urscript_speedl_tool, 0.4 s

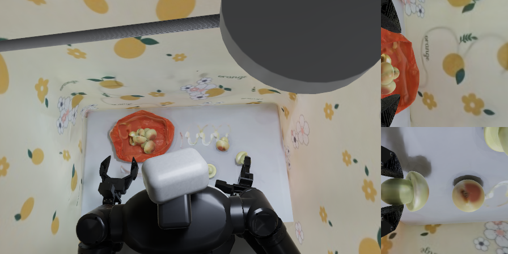R 246 1307 247, 17 60 78, 10 -80 59, 42. L -301 1145 243, 6 26 96, 100 1 -6, 92. Camera 1377, -1 95 30, 100 1 0

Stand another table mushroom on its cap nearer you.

speedl(in_tool([-0.012, -0.012, -0.017, 0.11, -0.19, -0.64]), a=5) # right
rq_move(182) # right
speedl(in_tool([0.000, 0.000, 0.000, 0.00, 0.00, 0.00]), a=5) # left
rq_move(0) # left
